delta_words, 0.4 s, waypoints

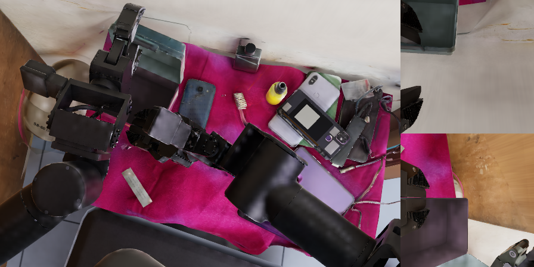R -128 986 167, -70 64 31, 41 0 91, 3. L -110 846 324, 25 49 83, 15 -87 47, 62. Camera 1060, 0 99 15, 100 0 0

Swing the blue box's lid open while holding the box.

R close 3 L right 3 away 5 tipaway 0
